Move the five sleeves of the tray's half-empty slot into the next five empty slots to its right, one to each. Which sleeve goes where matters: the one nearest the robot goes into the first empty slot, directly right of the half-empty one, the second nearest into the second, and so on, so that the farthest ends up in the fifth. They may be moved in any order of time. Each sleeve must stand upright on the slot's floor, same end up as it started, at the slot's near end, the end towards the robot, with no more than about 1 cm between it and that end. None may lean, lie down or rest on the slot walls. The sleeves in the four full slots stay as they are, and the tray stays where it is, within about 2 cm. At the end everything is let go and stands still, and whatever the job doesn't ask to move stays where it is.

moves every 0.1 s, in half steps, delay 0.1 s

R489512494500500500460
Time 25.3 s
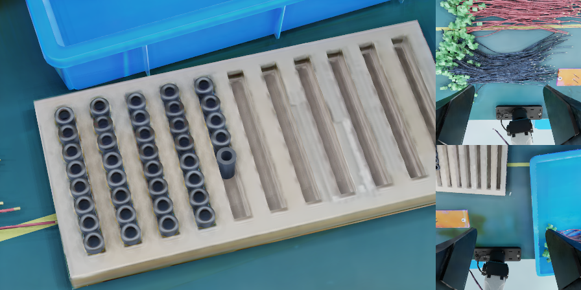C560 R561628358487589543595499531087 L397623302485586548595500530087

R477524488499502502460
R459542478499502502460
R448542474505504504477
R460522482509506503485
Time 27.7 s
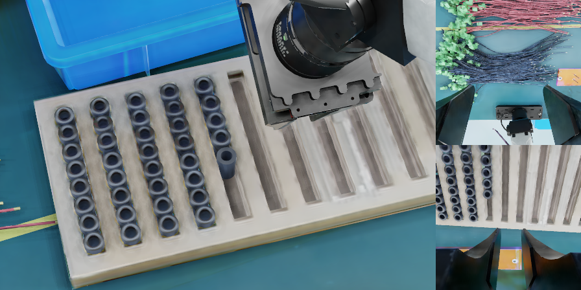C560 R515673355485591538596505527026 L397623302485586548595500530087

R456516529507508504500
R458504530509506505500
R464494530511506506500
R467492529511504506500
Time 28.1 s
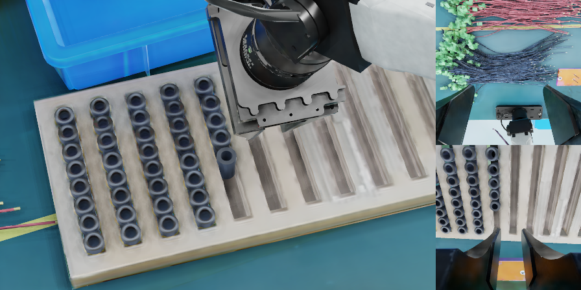C560 R510679357485592538597505525026 L397623302485586548595500530087

R470492526509504503500
R471494524508504503500
R471494522508504503500
R474494521508504503500
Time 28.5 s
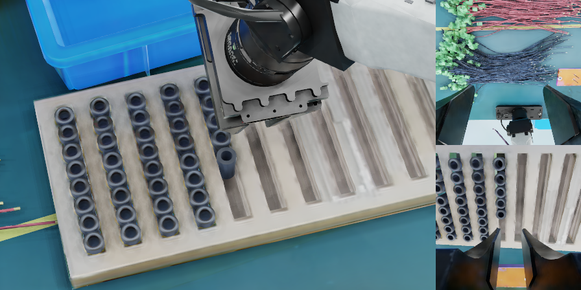C560 R508681358485591539597506525026 L397623302485586548595500530087

R474494521508504503500
R478490520508504503500
R482488517506504502500
R484486516506504502500
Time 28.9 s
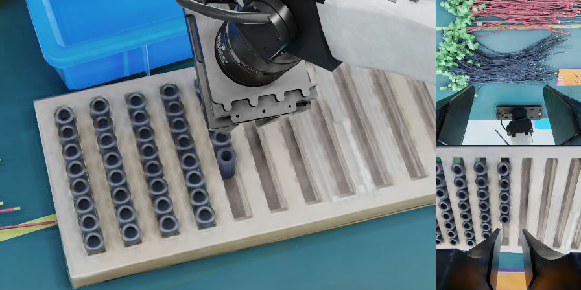C560 R506682359484591539597506525026 L397623302485586548595500530087

R487486514506504502500
R487488513506504502500
R490488511506502500500
R490488509
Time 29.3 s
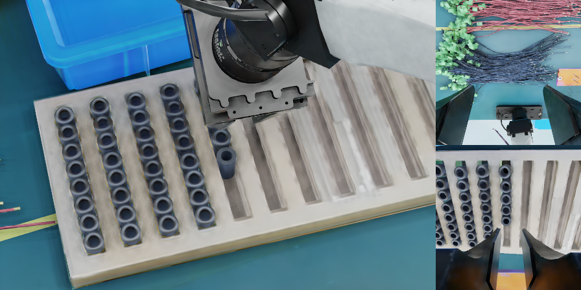C560 R505681360484590540597506524026 L397623302485586548595500530087

R494492506
R499498504
hold
hold
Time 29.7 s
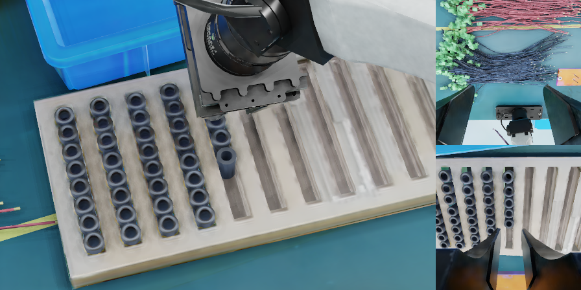C560 R504680361484589542597506524026 L397623302485586548595500530087

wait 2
R498512493497498497500
R494524485493496496500
R495538484490496492500
R499542485489498490500
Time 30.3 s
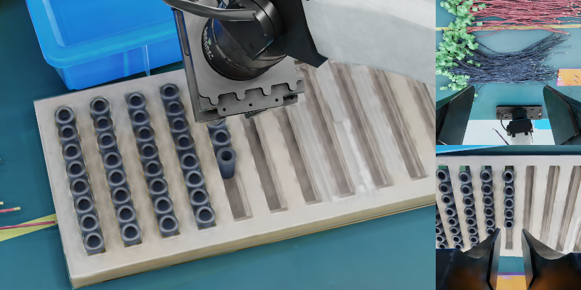C560 R504682361485590541597505525026 L397623302485586548595500530087

R502534488490498492500
R503528491492500493500
R503520491494500494500
R503518492493500496500
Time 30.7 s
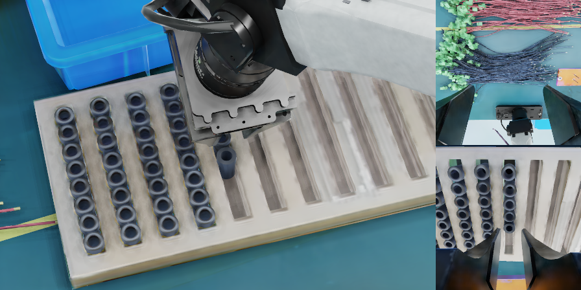C560 R503688359489592537597502525026 L397623302485586548595500530087

R504516493495500496500
R504512493495500496500
R504510493
R505512491495498496500
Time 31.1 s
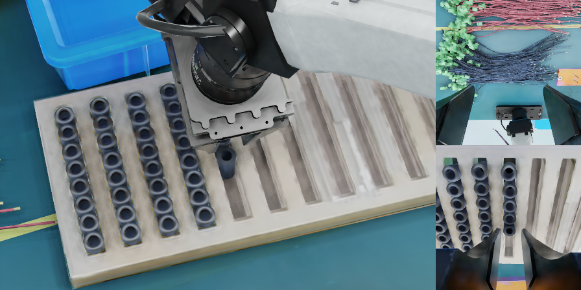C560 R503690359490593535597501525026 L397623302485586548595500530087

R503512491495498496500
R502514488495498496500
R502516488495498496500
R502516488495498496500
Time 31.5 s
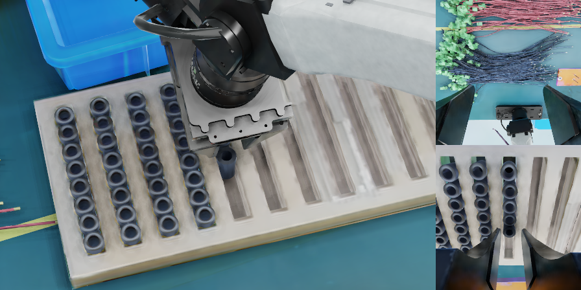C560 R503691359491594534597500525026 L397623302485586548595500530087

R503512491495498496500
R505510491
R504506493
R503504492
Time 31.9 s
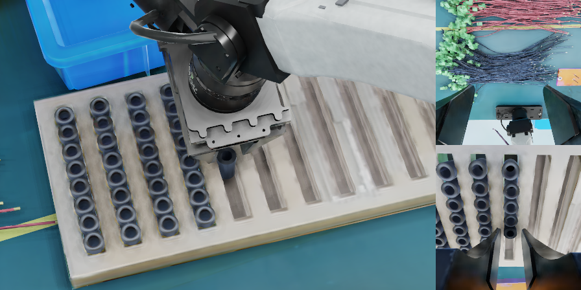C560 R503693358492594533597499526026 L397623302485586548595500530087

R504504493
R504504493
R504504493
R503504492
R503504492
R504504493
R504502493
R504502495
R504502495
R503502497
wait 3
R501502498498500499483
R501502498498500499483
R501502498500500500491
R501502498500500500494
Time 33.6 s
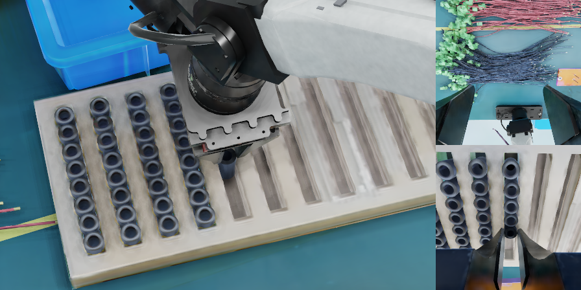C560 R503693358492594533597499526016 L397623302485586548595500530087

R501502498500500500494
R501502498500500500494
R499490497
R499478496
R500460494
R501442492
R499426491503500503490
R499416491508500507490
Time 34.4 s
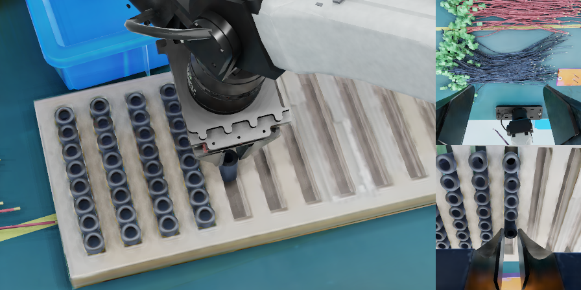C560 R504691356494595531596498526016 L397623302485586548595500530087

R518420485511500510490
R532424479514502513490
R531444483511502512490
R535474484509502510490
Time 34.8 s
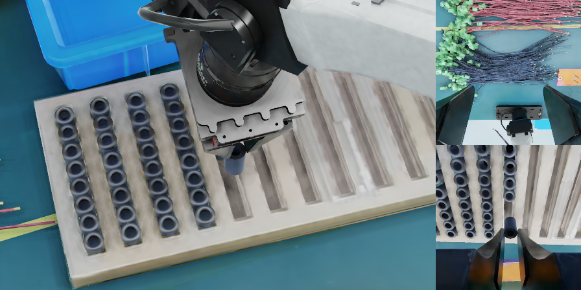C560 R506683353491594533596500527016 L397623302485586548595500530087

R529496489508502507490
R529502489508502507490
R519490500513502513490
R504478514516502516490
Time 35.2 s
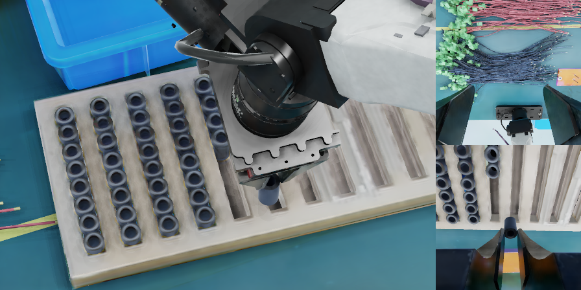C560 R512685347493595531596498527016 L397623302485586548595500530087

R500480519514502515490
R498484518513500513490
R499488516511500510490
R500490513511500510490
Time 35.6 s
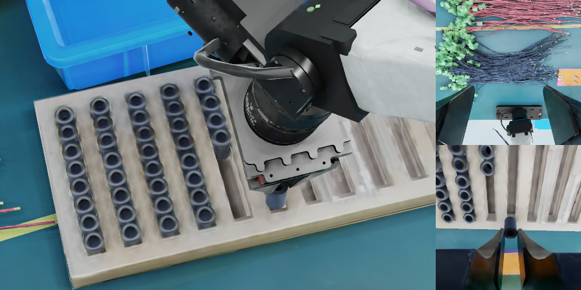C560 R514686347492594532596500527016 L397623302485586548595500530087

R499488516513500511490
R497488516513500511490
R496486518513500513490
R494482519511502512490
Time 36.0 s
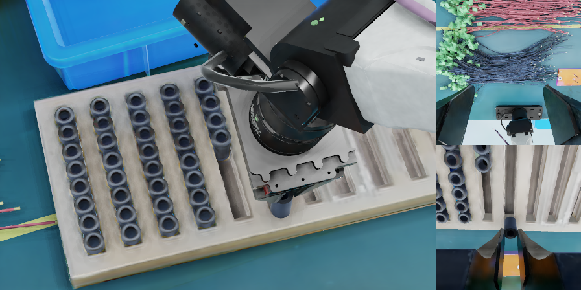C560 R515688346491594532596500527016 L397623302485586548595500530087

R494482519511502510490
R494482519511502510490
R494482519511502510490
R493482521511502510490
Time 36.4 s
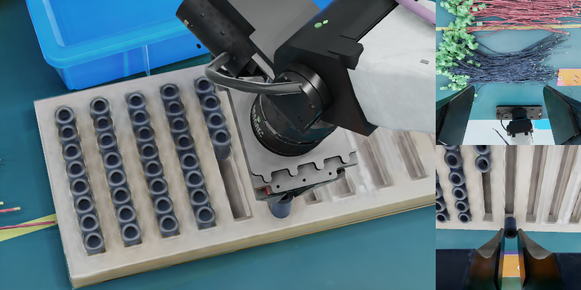C560 R515688346491594533596500527016 L397623302485586548595500530087

R494482519509502510490
R495486515506500506490
R498492506
hold
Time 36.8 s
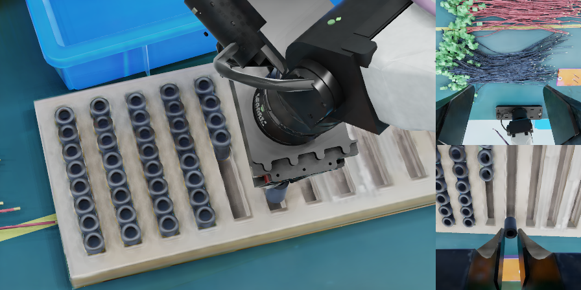C560 R514686349487592537597503526016 L397623302485586548595500530087

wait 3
R499502496
R496502492499498497490
R496508492
R498512493497498497490
R500518494496500494490
R503524492494500494490
R503528492492500491490
R503534492492500491490
R503540492491500490490
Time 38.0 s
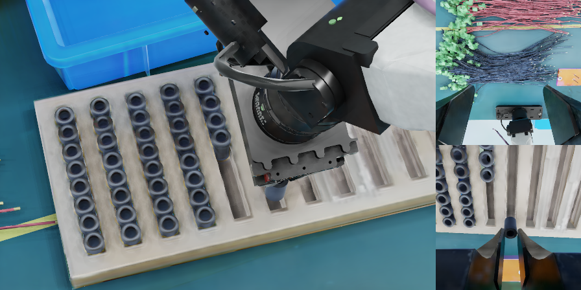C560 R514686349487592537596503527016 L397623302485586548595500530087

R503536492491500490490
R500536494492500491490
R500536494492500491490
R500536494492500491490
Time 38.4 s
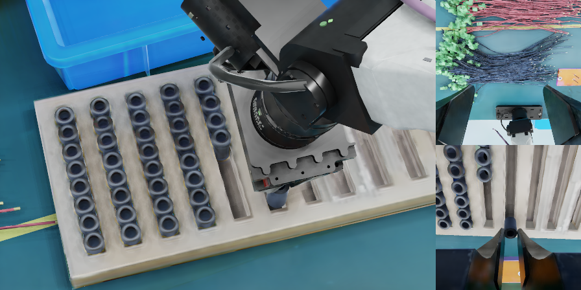C560 R514688348489593535596502527016 L397623302485586548595500530087

R500534494492500491490
R500530494494500492490
R500526494494500494490
R500524494496500494490
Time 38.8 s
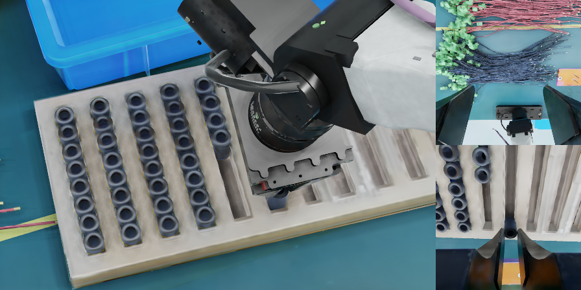C560 R514690348490593534596501527016 L397623302485586548595500530087

R500524494496500494490
R500524494496500494490
R502520494496500494490
R502512494
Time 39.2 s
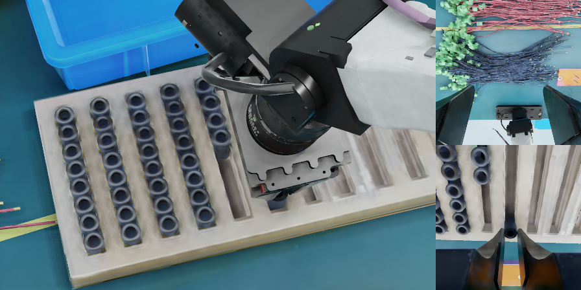C560 R514691348491594533596500527016 L397623302485586548595500530087

R501504498
hold
hold
hold
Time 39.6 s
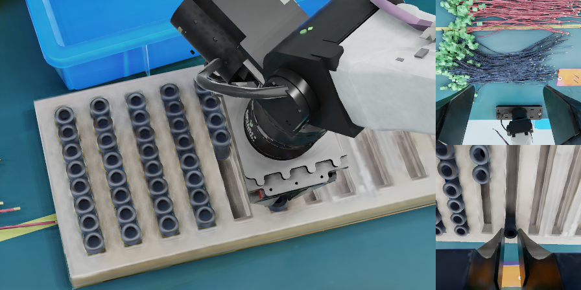C560 R514693348491594532596500527016 L397623302485586548595500530087

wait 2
R502500501501500498514
R502500501501500498510
R502498501501500498508
hold
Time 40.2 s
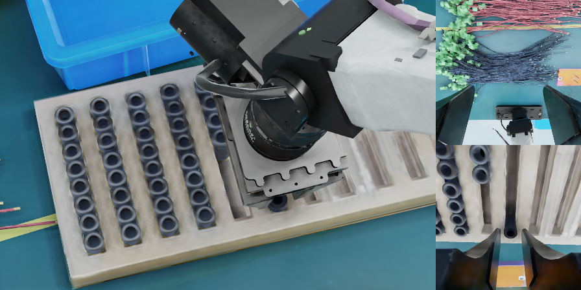C560 R514693348492594532596499527026 L397623302485586548595500530087

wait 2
R499486502503500503500
R497476503506500506500
R494458506509500511500
R490440509514500515500
R474438533514502515500
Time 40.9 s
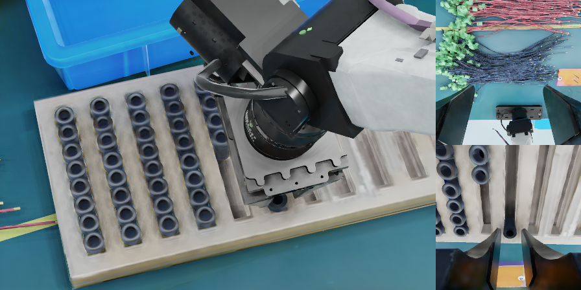C560 R514692348491594533596499527026 L397623302485586548595500530087

R458444555513504513500
R460458554509504510500
R464484557503506503500
R474502550
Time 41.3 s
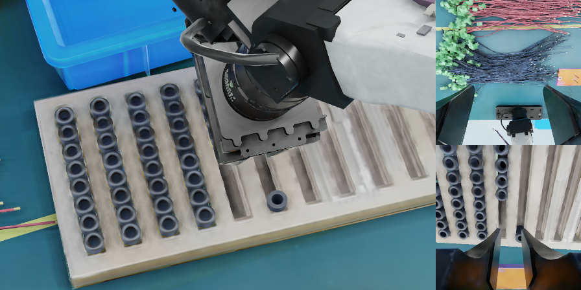C560 R508685354486591538596503527026 L397623302485586548595500530087

R473504554498506499500
R483498543500506500500
R493500532498506499500
R499504523
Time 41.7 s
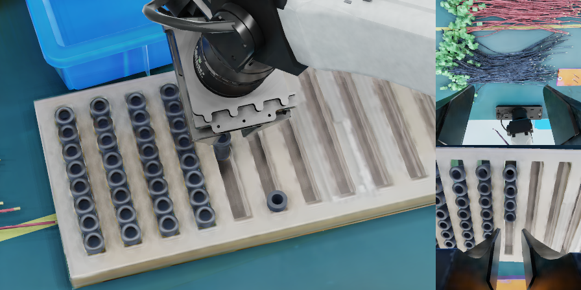C560 R503687360488592537596502526026 L397623302485586548595500530087

R501508517496504499500
R503510516
R501504515498504499500
R502502513
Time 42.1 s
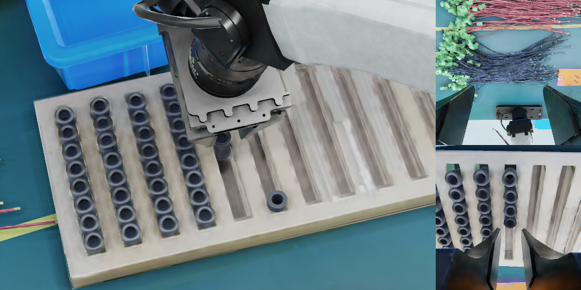C560 R503690360490593535597500526026 L397623302485586548595500530087

R501500515499504502500
R502502513500504500500
R502504513
R502502513498504499500
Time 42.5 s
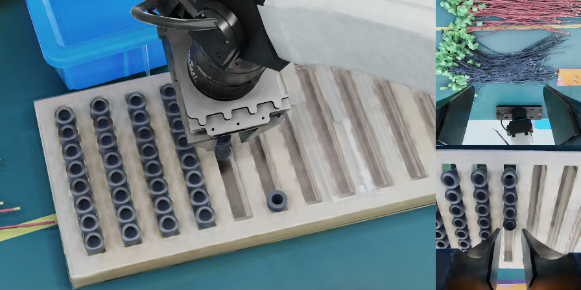C560 R503692360491594534597499526026 L397623302485586548595500530087

R500500513
R501500511
R501500509
R499502508499502502500
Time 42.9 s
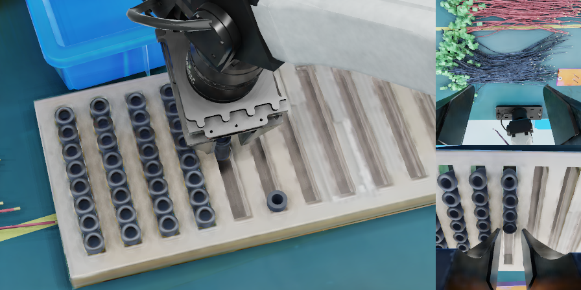C560 R503693361492594533597499526026 L397623302485586548595500530087

R502502507
R502502507
R502500507
R502500507
R502500507
R502500507
R500500506
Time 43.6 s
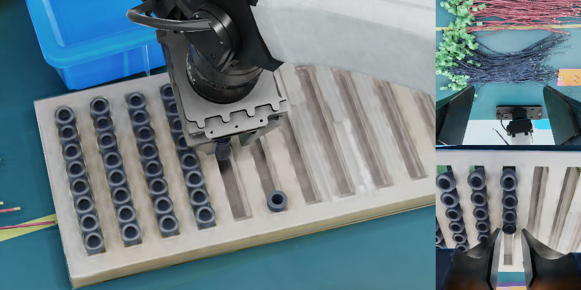C560 R503693361493594533597499526026 L397623302485586548595500530087

R498498506
R495498502
R495496502
R495496502
R495498502
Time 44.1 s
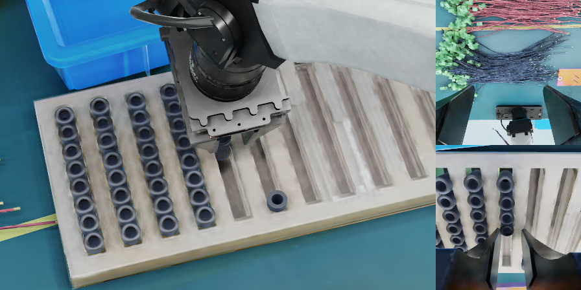C560 R504693361493594533597499525026 L397623302485586548595500530087

R496498501
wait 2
R494500500
R490500503
R490500503
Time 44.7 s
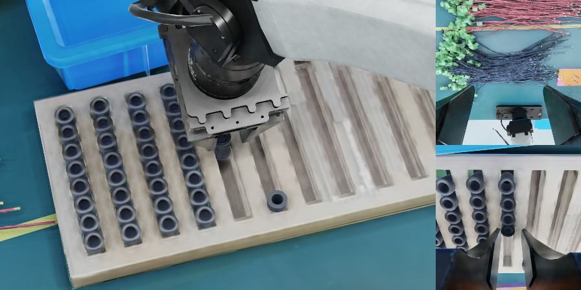C560 R503693362492594533597499525026 L397623302485586548595500530087

R494500500
R498500495
R499500496
R499500496
R499500496
R499500496
hold
R501500498499500497483
